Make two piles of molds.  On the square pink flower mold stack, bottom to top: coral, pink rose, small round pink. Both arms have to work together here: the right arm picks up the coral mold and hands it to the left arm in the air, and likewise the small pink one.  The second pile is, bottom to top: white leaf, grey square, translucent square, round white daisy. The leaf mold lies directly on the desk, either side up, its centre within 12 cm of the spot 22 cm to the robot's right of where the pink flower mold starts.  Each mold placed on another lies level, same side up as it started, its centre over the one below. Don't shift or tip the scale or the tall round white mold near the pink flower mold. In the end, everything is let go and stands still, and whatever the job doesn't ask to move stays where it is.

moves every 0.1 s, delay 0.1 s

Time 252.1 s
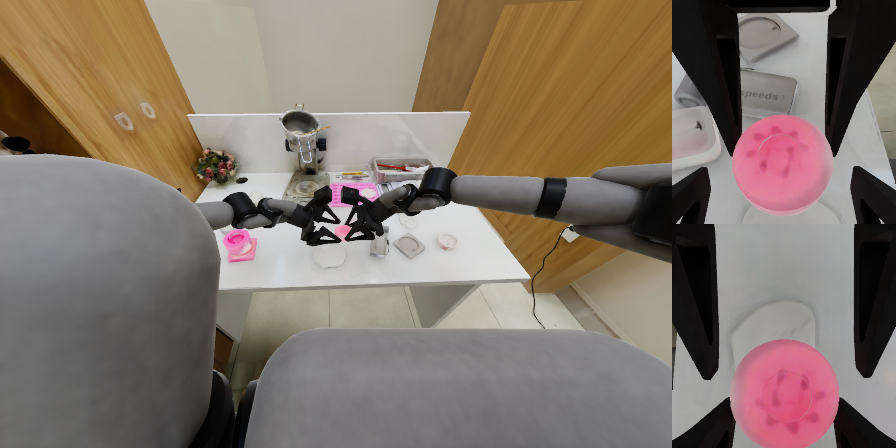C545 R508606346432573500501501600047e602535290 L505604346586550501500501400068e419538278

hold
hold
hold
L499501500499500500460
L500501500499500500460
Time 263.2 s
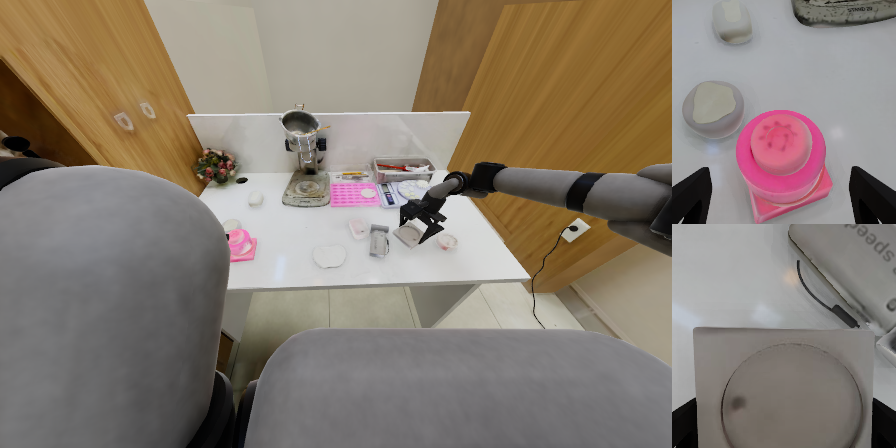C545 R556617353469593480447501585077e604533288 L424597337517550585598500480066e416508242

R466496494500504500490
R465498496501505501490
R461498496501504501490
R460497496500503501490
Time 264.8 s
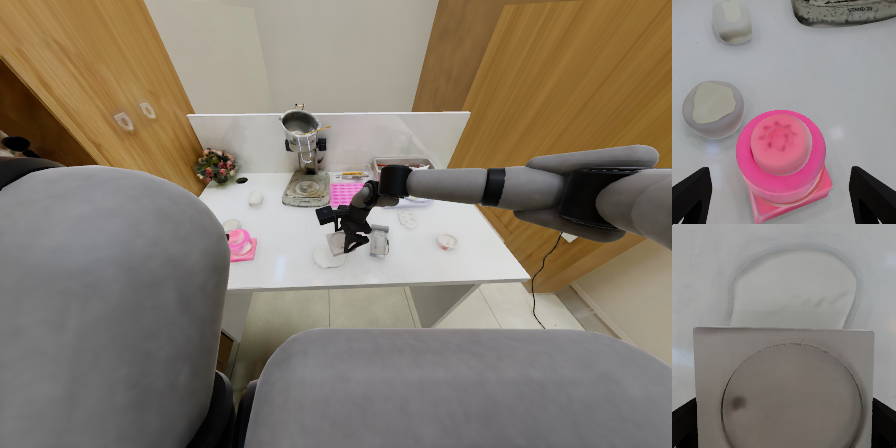C545 R503616346466593489469500595077e587537301 L424597337517550585598500480066e416508242

R483510495
R489517498
R494518498499502500490
R495514497
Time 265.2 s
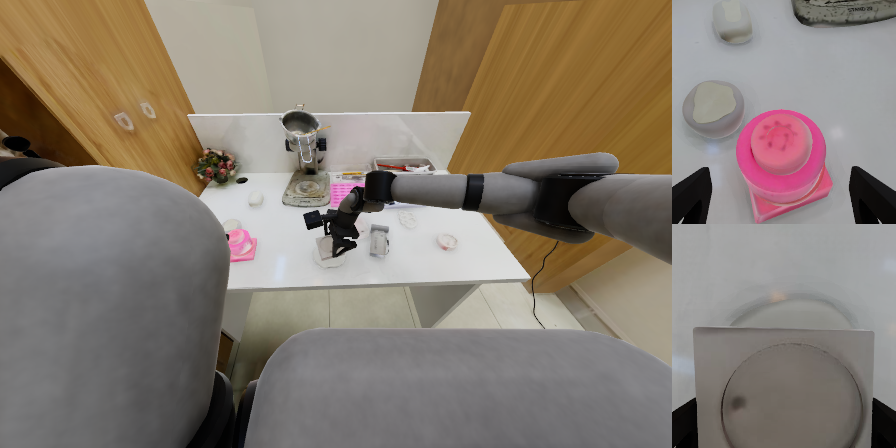C545 R497620344465593489470500595077e583541303 L424597337517550585598500480066e416508242

R497512500
R499513501
R498511499
R497507499
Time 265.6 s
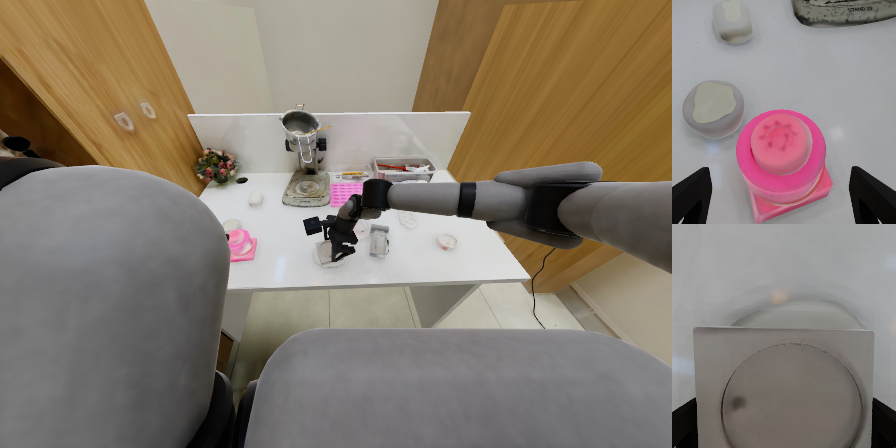C545 R497625343465593489471501596077e581544303 L424597337517550585598500480066e416508242

R497506500
R498508500
R498510500
R497507500
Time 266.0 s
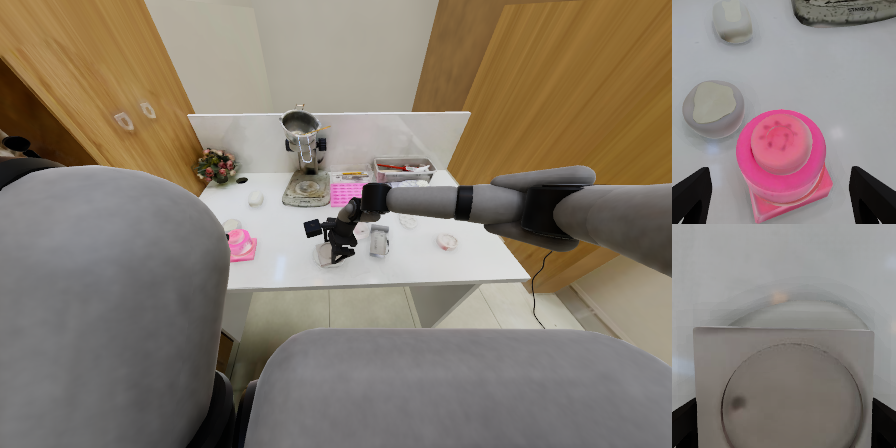C545 R497627344465593489471501596077e581545303 L424597337517550585598500480066e416508242

R497503500
R497501500
R498501500
R498501500
R498501500
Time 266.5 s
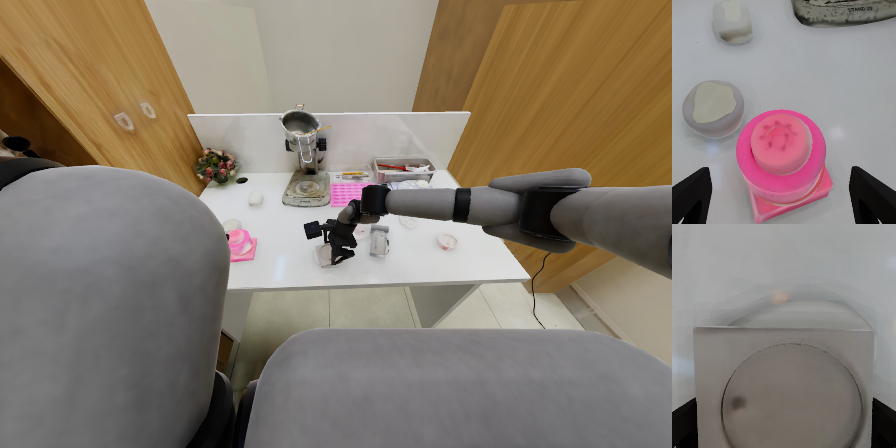C545 R496628344465593489471501596077e581546303 L424597337517550585598500480066e416508242

hold
hold
hold
hold
R500500500500500500514
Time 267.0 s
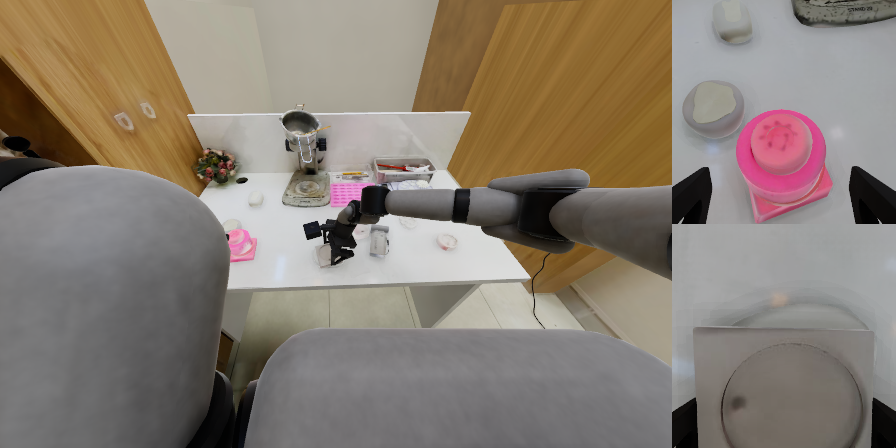C545 R496628344464593489471500596077e580546303 L424597337517550585598500480066e416508242

R500500500500500500514
R500500500500500500513
hold
hold
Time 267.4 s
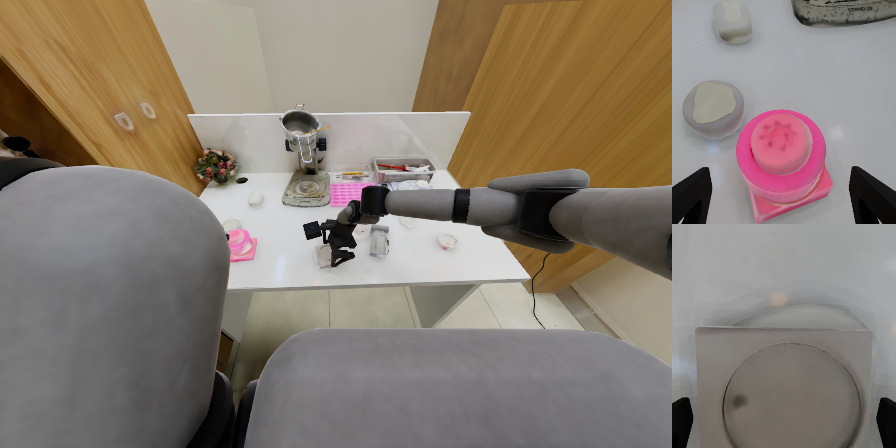C545 R496628344464593489471500596089e581546303 L424597337517550585598500480066e416508242

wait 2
R501495500
R503491501
R505487501
R505484501
R509477503
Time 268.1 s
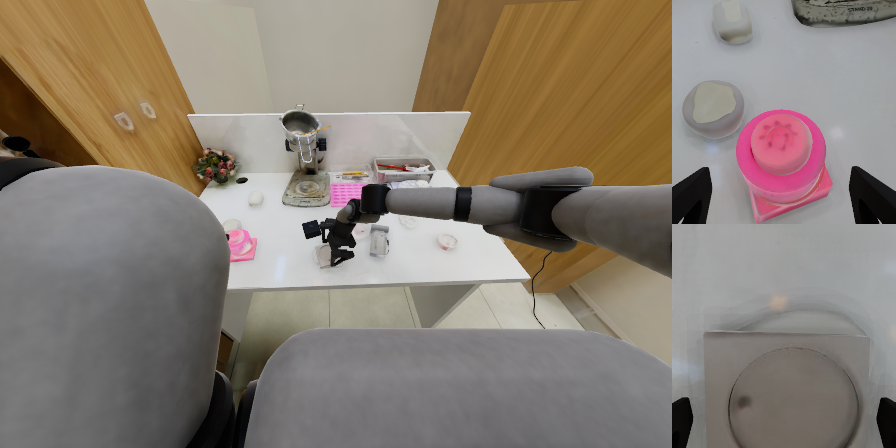C545 R496626343464593489470499595089e581544303 L424597337517550585598500480066e416508242

R511470504
R518472515500502497500
R523480523501503494500
R527490527501503493500
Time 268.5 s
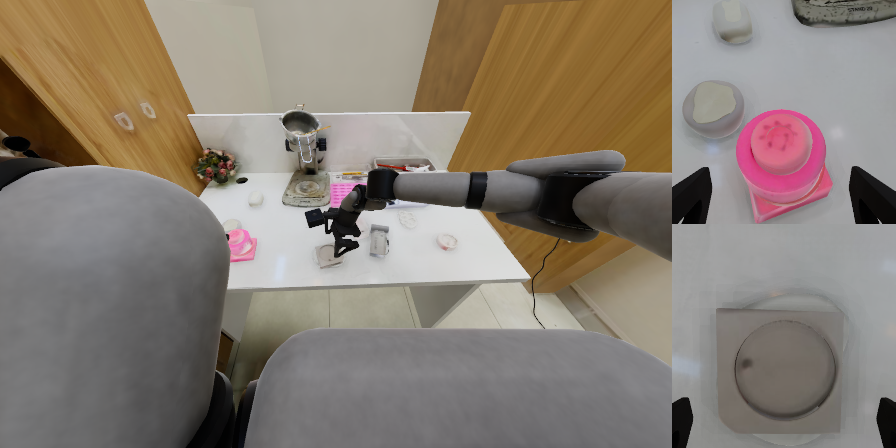C545 R499617346465593489470500595089e583539302 L424597337517550585598500480066e416508242

R529493530501504493500
R527493530501503494500
R524492529501502494500
R524492529502502494500
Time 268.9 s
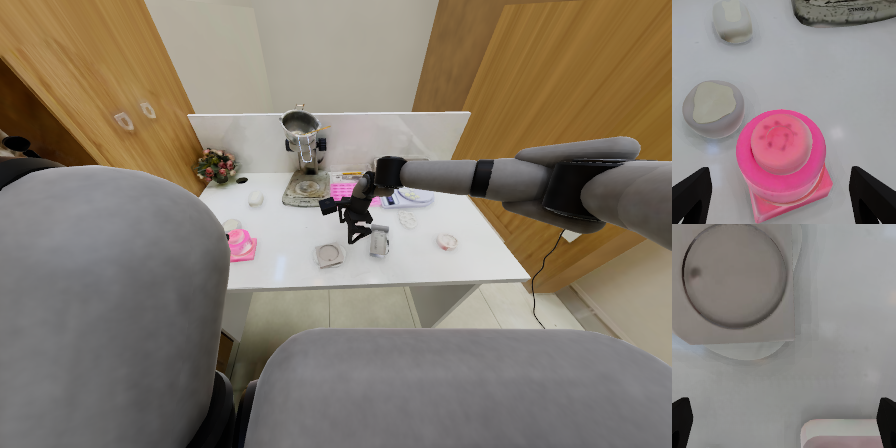C545 R512617359475596493476501597089e582535303 L424597337517550585598500480066e416508242

R520491527502502495500
R511492516501501497500
R510496514500501497500
R510499514500501496500
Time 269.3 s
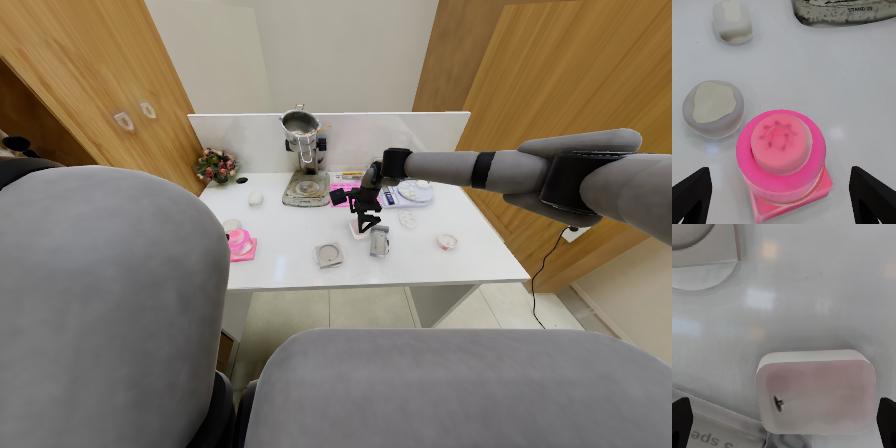C545 R519616367480598495478500597089e581534304 L424597337517550585598500480066e416508242

R512499516501502496500
R506497508
R500500503
R499505501
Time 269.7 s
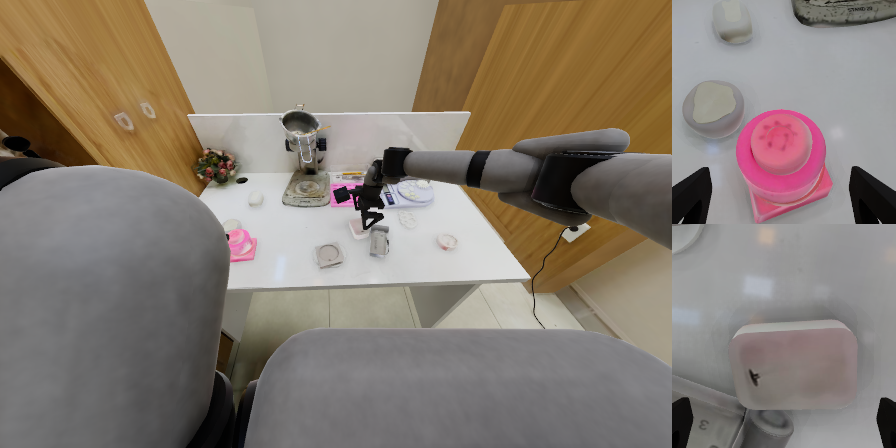C545 R522617371484599497480499598089e579535304 L424597337517550585598500480066e416508242

R500507501
R500508500
R499507500
R499505501
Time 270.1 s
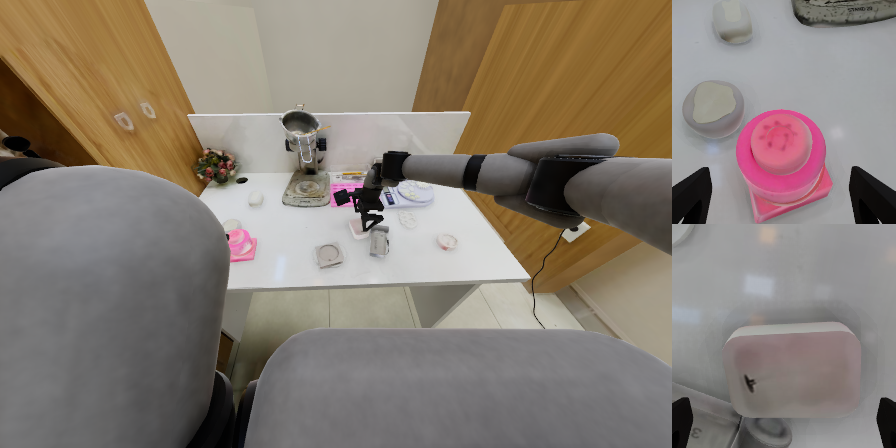C545 R523620371484599496479500598089e578536305 L424597337517550585598500480066e416508242

R499506501
R499505501
R499503501
hold
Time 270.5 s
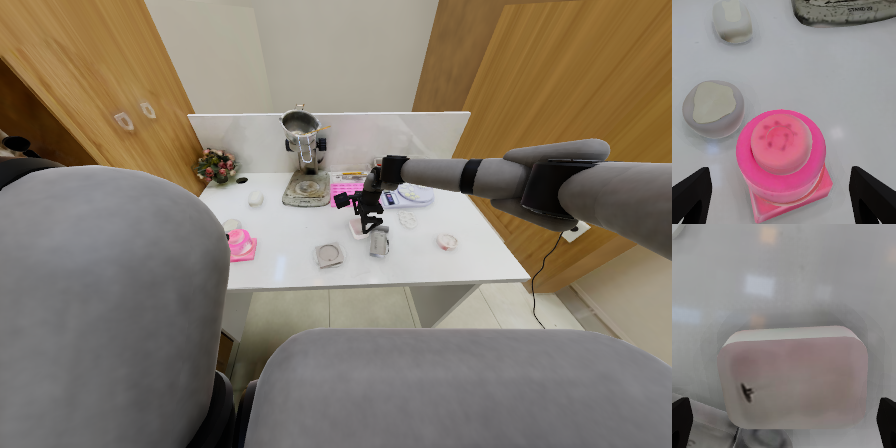C545 R523622371484599496479501598089e578537305 L424597337517550585598500480066e416508242

R499498501
R499498501
R499498501
R500498501
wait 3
R498505501500498500500
R495510502500496500500
R494513501499496500500
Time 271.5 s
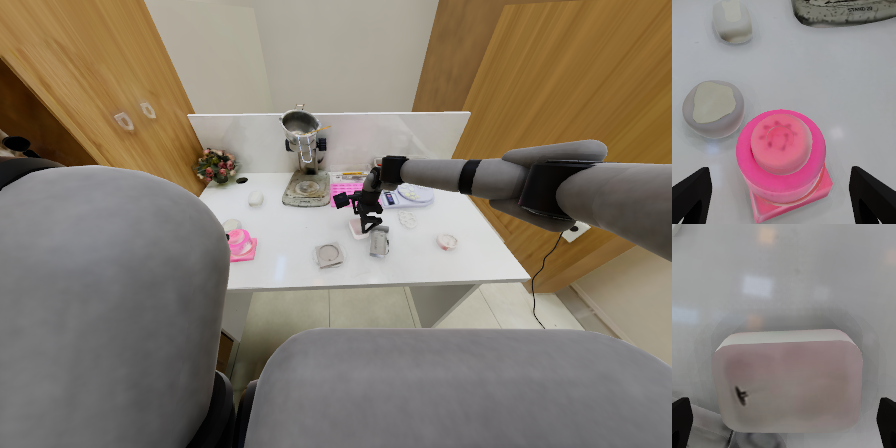C545 R522624373484599497477499597089e577538305 L424597337517550585598500480066e416508242

R494511498498497500500
R496508497
R498507497
R499508497
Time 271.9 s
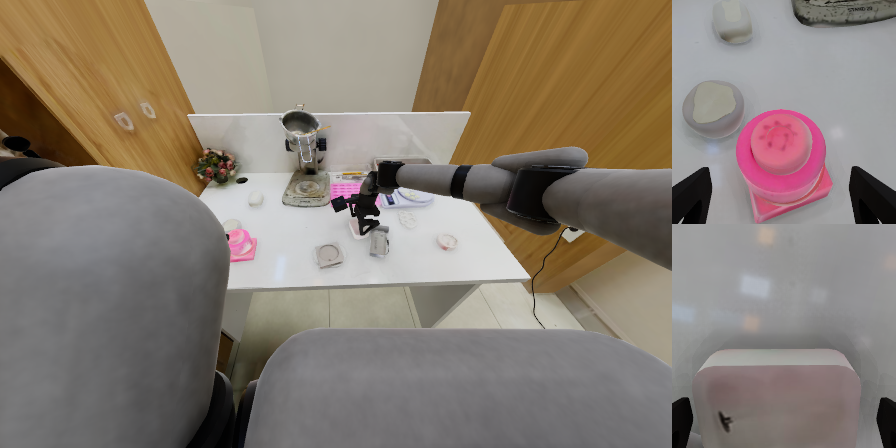C545 R520627373484599496475500597089e575541306 L424597337517550585598500480066e416508242

R499509498
R499509498
R499506498
R499503499
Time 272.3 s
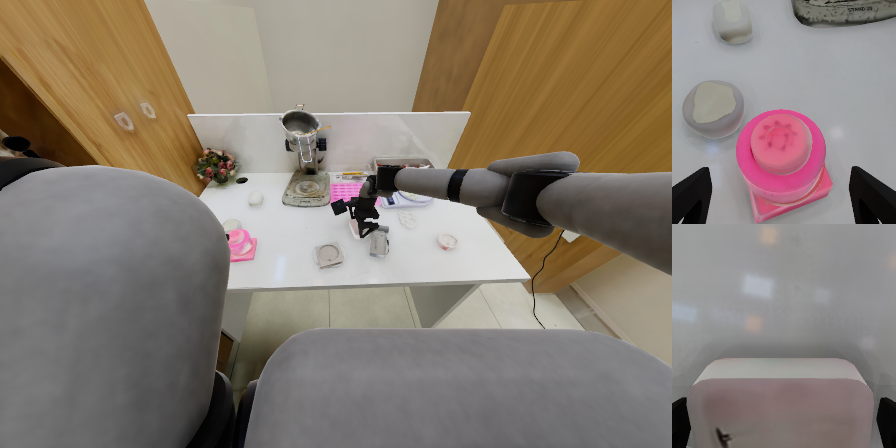C545 R520630372484599495475501597089e574542306 L424597337518550585598500480066e416508242

hold
hold
hold
hold
R499500499500500500460
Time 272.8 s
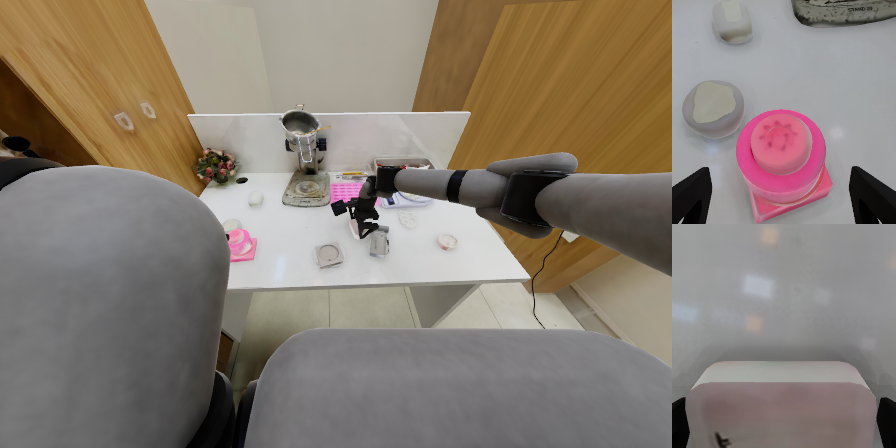C545 R520630372484599495474501597089e574542306 L424597337518550585598500480066e416508242

R500500499500500500460
R500500499500500500460
R500500500500500500460
R500500500500500500460
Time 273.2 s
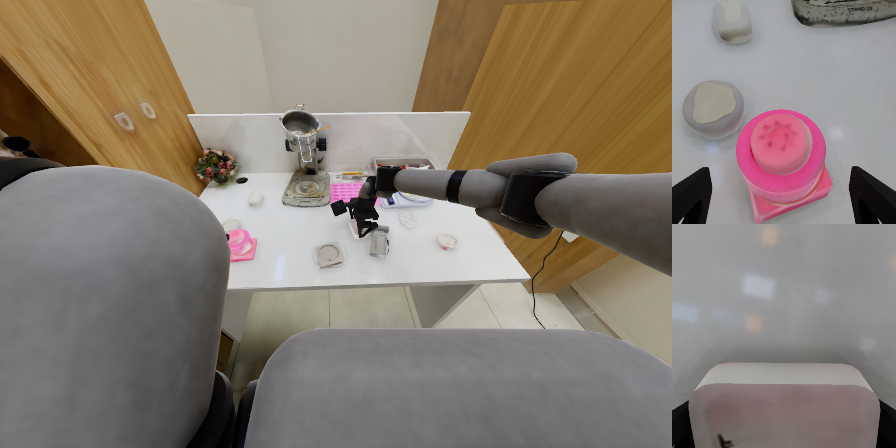C545 R520630372484599495474501597079e574542306 L424597337518550585598500480066e416508242

R500491499
R500482499
R499470499
R504463502
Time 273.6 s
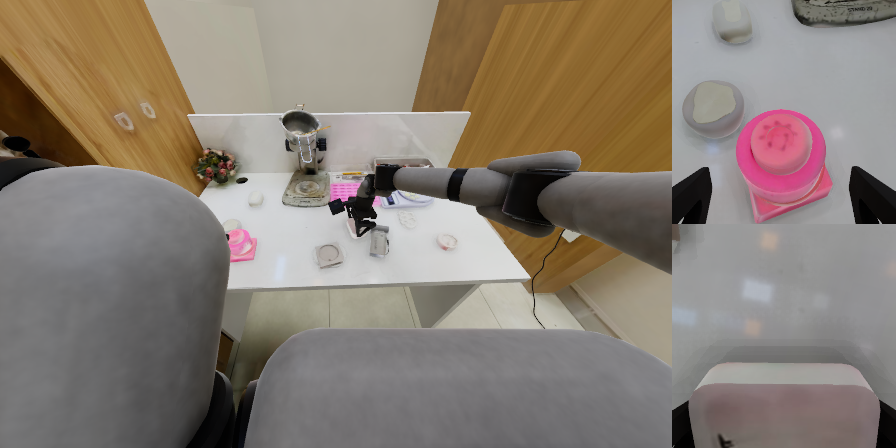C545 R517625371482598495473500596079e575540306 L424597337518550585598500480066e416508242

R499469493
R491476485
R483488476499501499490
R482495476
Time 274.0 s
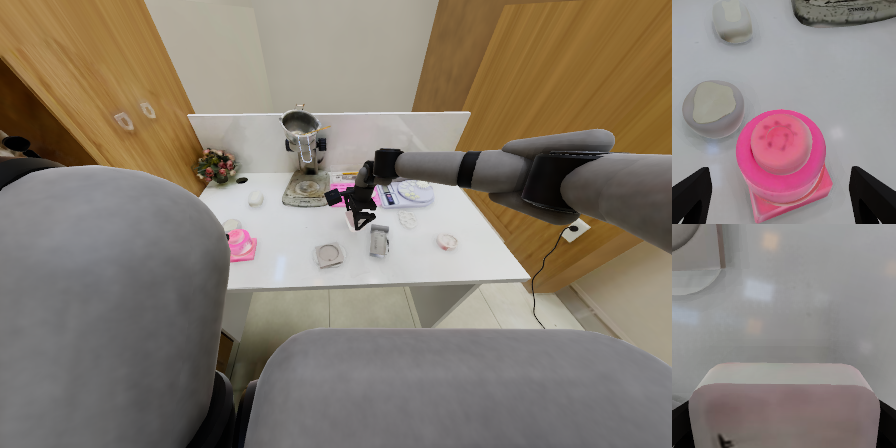C545 R513616366483598495474501597079e577534305 L424597337518550585598500480066e416508242

R481498476501502500490
R481498476
R480498476500502500490
R480498476
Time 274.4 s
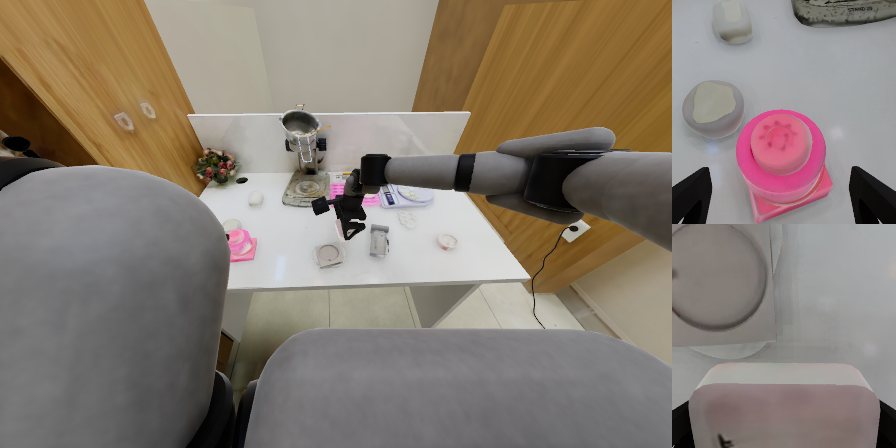C545 R506616356483598495477501597079e576534305 L424597337518550585598500480066e416508242

R477498475
R475499473500500500490
R484499483
R488504486
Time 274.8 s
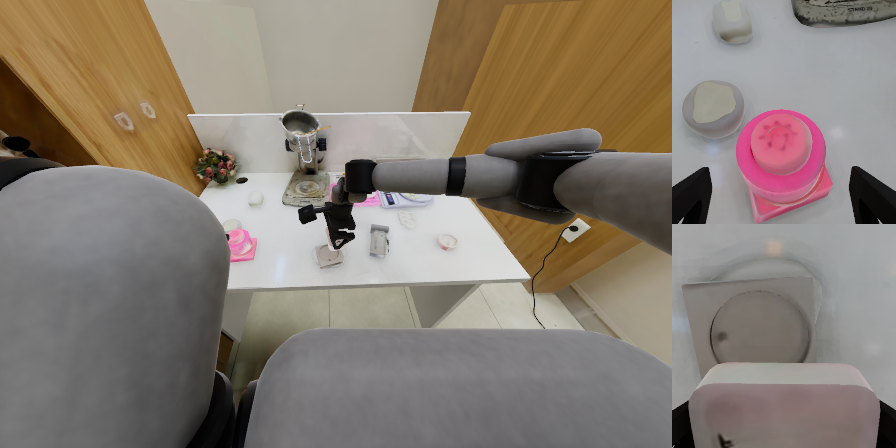C545 R498615348483598496478500598079e574535306 L424597337518550585598500480066e416508242

R490507487
R489508484
R491509489
R497510496
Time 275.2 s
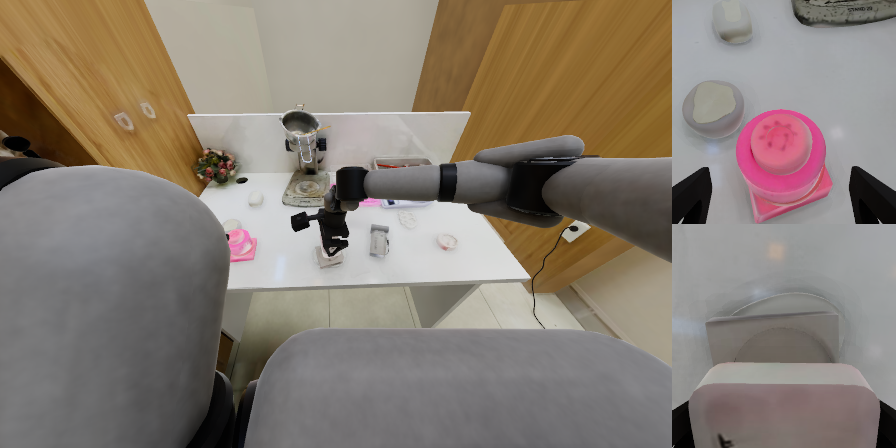C545 R495618344483598496478500598079e572537306 L424597337518550585598500480066e416508242

R500511498
R501510500
R500506500
R499506500
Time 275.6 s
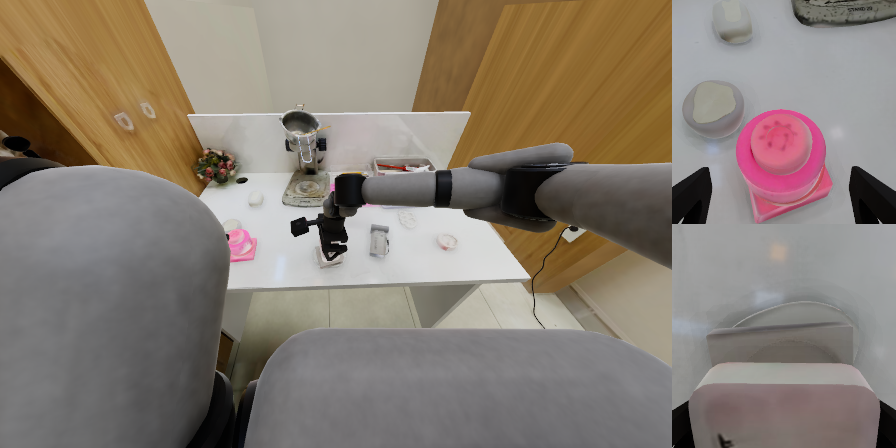C545 R495622343483598496479501598079e571540307 L424597337518550585598500480066e416508242

R499507500
R499508500
R500506500
R499502500
